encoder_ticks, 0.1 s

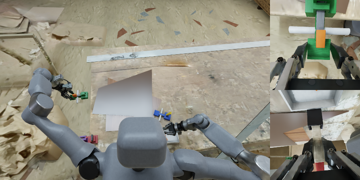R joints -4 -12 -45 126 -131 -1 58, 246 -168 106, -2 78 -63, -100 -4 -3, 20. L joints 112 45 -37 -52 -75 -21 77, 518 500 132, 6 -36 -93, -98 -17 0, 46. Camera -113 31 1141, 57 -2 -82, 0 -100 2
1999,1914,1533,3485,555,2033,2705,20,3322,2562,1632,1452,1191,1809,2923,46

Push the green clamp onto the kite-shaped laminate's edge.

1998,1914,1532,3484,555,2032,2705,0,3322,2562,1632,1452,1191,1809,2923,0
